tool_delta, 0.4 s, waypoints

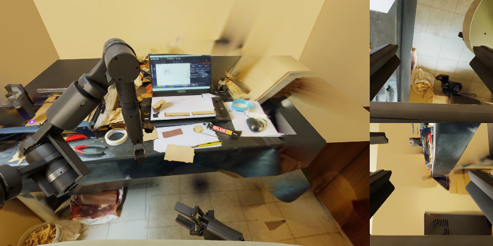R -24 583 237, -89 1 46, 1 100 0, 78. L -147 479 392, 0 100 0, 28 0 -96, 78. Base. Camera 598, 1 66 75, 100 -1 0

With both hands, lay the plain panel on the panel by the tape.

R500500500500500500500 L500500500500500500500 B519504480
